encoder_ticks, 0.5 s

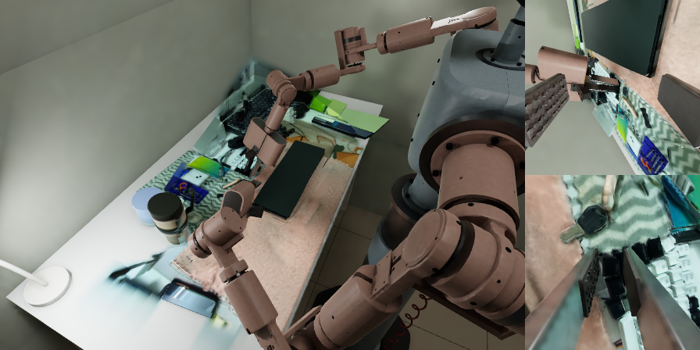R joints -26 87 18 -57 54 66 -19, 556 -74 22, 30 24 -92, 91 -36 20, 21. L joints -106 -79 115 -103 -66 73 146, 447 111 117, 10 -87 -47, 3 48 -88, 82. Camera 137 677 822, 32 -65 -69, -90 -44 0
1747,3040,2254,1396,2665,2803,1830,21,838,1151,3358,871,1295,2878,3706,82

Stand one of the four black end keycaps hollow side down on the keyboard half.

1742,3041,2253,1400,2662,2797,1829,20,838,1151,3358,871,1295,2878,3706,82
